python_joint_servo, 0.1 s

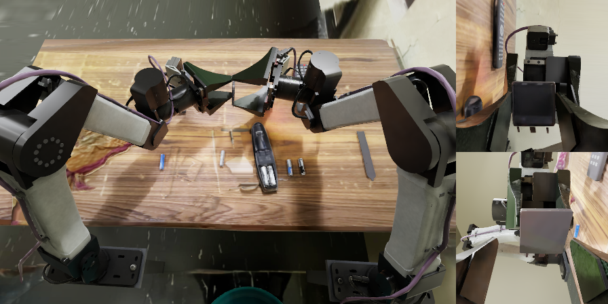R joints 20 128 65 61 -57 90, 399 8 135, 22 98 -1, -2 0 -100, 86. L joints -20 118 48 65 29 -89, 419 36 122, 65 -76 -7, 6 -4 100, 51. Camera 8 0 594, 44 5 -90, 6 -100 -2
right.servo_j([0.346, 2.226, 1.143, 1.067, -1.000, 1.577])
right.gripper.move(0.086)
left.servo_j([-0.353, 2.052, 0.835, 1.138, 0.513, -1.556])
left.gripper.move(0.051)

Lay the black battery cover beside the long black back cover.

right.servo_j([0.347, 2.230, 1.147, 1.067, -1.004, 1.577])
right.gripper.move(0.087)
left.servo_j([-0.363, 2.036, 0.836, 1.138, 0.511, -1.574])
left.gripper.move(0.011)
